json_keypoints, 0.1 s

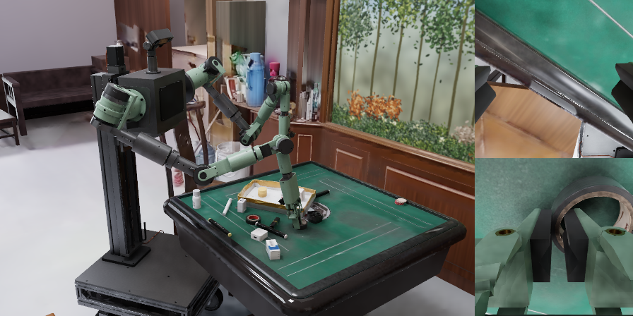R 623 -130 26, 25 -3 -97, 9 100 0, 8. L 421 437 107, 3 -4 -100, 2 -100 4, 75. Camera 936 -1678 866, -32 88 -34, 94 34 0
{"right": {"points": [593.2, -126.9, 141.8, 622.2, -143.8, 25.8, 624.8, -116.1, 25.7]}, "left": {"points": [417.9, 441.4, 226.7, 422.2, 389.4, 108.6, 420.4, 484.7, 105.1]}}

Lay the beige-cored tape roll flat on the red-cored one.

{"right": {"points": [593.3, -126.8, 165.6, 622.5, -141.0, 49.6, 624.7, -118.7, 49.5]}, "left": {"points": [418.1, 441.2, 227.0, 422.5, 389.3, 108.9, 420.6, 484.6, 105.4]}}
